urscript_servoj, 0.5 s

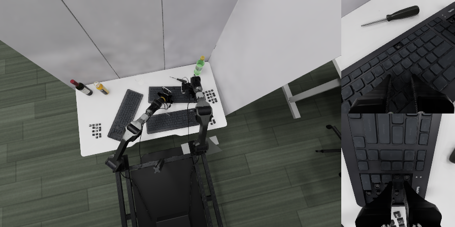R joints -5 130 -99 -3 64 -84, 446 -352 46, -1 0 -100, 99 -17 -1, 15. L joints -48 149 -123 4 24 -1, 457 -166 25, 47 -48 -75, -72 -70 0, 31. Camera 49 -102 1230, 20 -4 -98, -19 -98 0
servoj([-0.0882, 2.2635, -1.7348, -0.0576, 1.1253, -1.4585]) # right
rq_move(217) # right
servoj([-0.8302, 2.6034, -2.1518, 0.0632, 0.4244, -0.0213]) # left
rq_move(174) # left

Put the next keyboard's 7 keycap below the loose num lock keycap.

servoj([-0.2486, 2.2019, -1.6498, -0.0699, 1.0988, -1.7718]) # right
rq_move(226) # right
servoj([-0.8299, 2.6137, -2.1493, 0.0694, 0.4360, -0.0241]) # left
